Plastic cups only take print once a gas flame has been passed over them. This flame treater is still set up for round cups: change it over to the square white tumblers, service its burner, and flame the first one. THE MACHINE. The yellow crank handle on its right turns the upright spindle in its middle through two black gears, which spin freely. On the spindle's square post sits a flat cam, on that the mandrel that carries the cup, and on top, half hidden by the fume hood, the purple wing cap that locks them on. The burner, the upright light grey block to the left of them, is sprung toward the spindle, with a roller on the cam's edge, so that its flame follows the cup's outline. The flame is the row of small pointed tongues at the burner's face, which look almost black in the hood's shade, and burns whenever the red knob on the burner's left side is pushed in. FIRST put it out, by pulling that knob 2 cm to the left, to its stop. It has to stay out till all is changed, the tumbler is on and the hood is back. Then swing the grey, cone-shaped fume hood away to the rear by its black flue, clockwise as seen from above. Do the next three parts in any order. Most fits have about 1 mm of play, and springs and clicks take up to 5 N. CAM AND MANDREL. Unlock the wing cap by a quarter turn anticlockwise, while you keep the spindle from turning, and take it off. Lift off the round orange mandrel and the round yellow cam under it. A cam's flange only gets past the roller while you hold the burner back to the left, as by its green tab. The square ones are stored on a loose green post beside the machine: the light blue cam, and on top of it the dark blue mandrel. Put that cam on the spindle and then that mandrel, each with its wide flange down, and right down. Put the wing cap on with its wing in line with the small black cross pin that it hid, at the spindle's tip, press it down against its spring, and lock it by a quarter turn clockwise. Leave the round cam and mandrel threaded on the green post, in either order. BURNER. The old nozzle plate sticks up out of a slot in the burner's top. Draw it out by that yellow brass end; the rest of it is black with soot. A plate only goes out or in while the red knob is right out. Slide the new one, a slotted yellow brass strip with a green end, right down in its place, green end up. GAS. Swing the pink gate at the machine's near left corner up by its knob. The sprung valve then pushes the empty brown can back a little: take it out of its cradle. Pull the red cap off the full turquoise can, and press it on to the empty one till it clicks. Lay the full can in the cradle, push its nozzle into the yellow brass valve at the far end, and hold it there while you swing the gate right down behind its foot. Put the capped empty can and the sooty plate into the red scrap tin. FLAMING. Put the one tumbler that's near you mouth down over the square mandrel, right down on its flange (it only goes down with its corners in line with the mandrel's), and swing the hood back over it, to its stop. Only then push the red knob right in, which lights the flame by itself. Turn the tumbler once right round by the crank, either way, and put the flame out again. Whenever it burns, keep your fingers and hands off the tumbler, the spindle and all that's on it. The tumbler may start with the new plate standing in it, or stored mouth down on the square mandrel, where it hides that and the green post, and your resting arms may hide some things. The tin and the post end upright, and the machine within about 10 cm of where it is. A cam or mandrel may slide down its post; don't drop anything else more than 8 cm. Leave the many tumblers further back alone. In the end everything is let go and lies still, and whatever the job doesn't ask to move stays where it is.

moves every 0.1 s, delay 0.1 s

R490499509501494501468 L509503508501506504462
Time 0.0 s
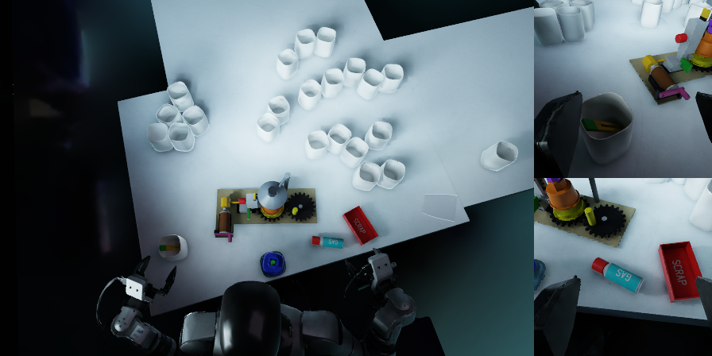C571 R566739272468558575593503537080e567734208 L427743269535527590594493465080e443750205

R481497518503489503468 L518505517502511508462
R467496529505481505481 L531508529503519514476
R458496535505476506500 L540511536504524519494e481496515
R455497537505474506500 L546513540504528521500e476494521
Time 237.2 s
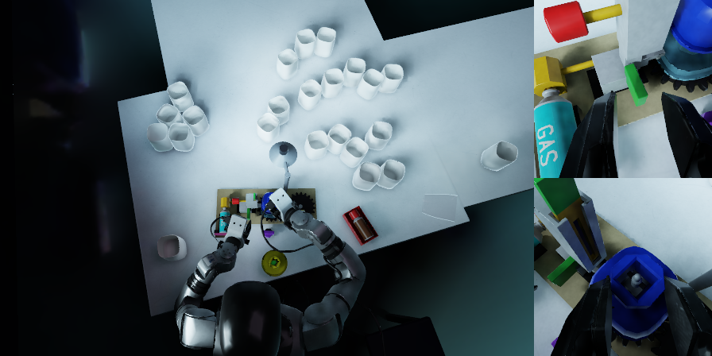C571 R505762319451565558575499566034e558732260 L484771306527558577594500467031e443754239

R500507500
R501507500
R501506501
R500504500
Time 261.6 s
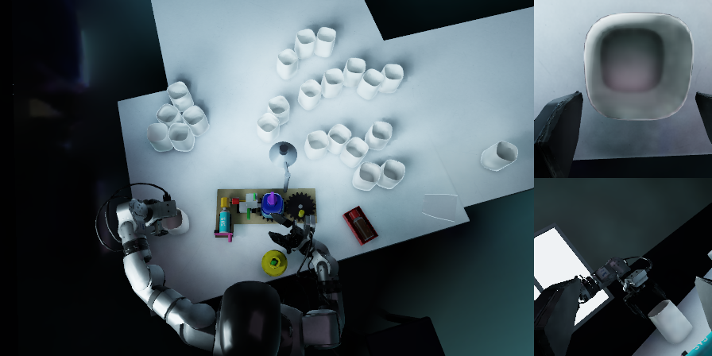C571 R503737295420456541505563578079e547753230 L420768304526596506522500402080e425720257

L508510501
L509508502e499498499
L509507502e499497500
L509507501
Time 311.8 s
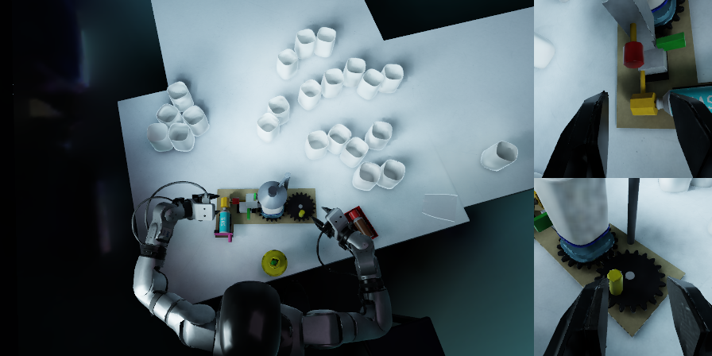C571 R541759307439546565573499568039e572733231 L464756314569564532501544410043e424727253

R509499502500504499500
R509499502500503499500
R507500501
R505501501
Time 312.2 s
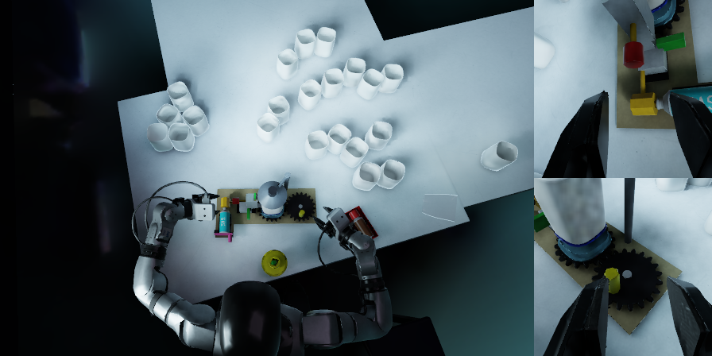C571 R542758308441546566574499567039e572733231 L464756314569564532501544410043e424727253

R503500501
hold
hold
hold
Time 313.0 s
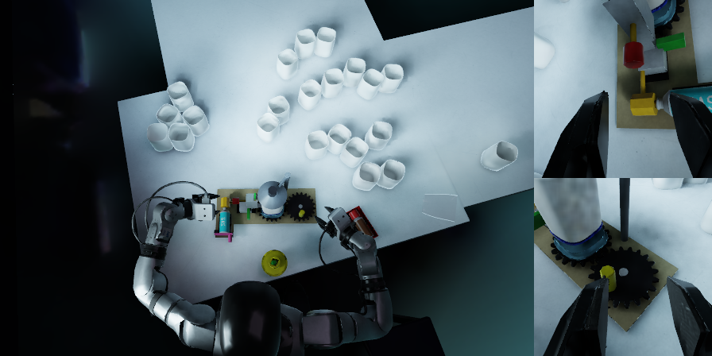C571 R543759308441546567575499567039e572733231 L464756314569564532501544410043e424727253

hold
hold
hold
hold
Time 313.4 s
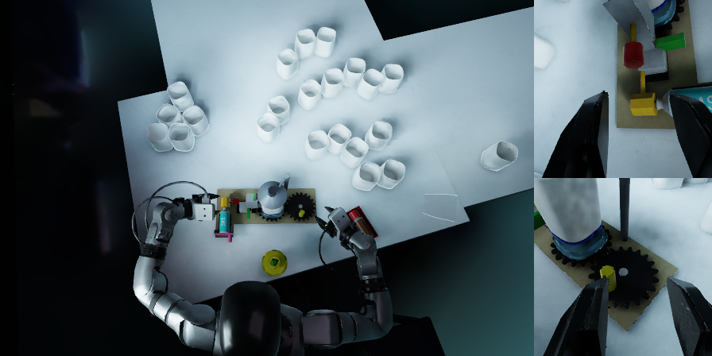C571 R543759308441546567575499567039e572733231 L464756314569564532501544410043e424727253

hold
hold
hold
hold
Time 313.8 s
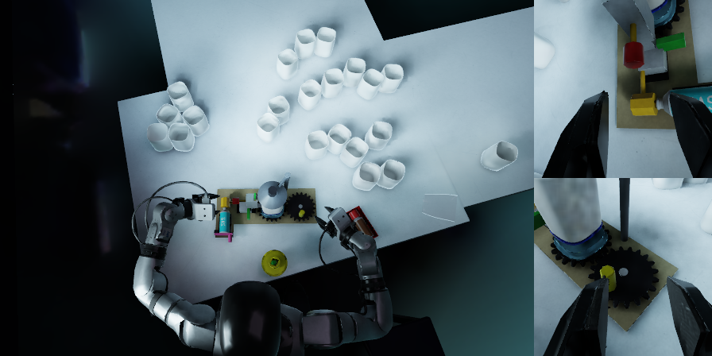C571 R543759308441546567575499567039e572733231 L464756314569564532501544410043e424727253

done
